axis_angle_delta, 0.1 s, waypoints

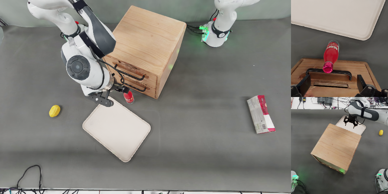R 504 381 245, -23 11 -97, -38 -92 -2, 88. Camera 813 540 939, -34 -2 -94, 2 100 -3

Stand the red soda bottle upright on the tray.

position: -2.1 2.7 -1.9; rotation: -0.16 0.51 -0.84 2.9
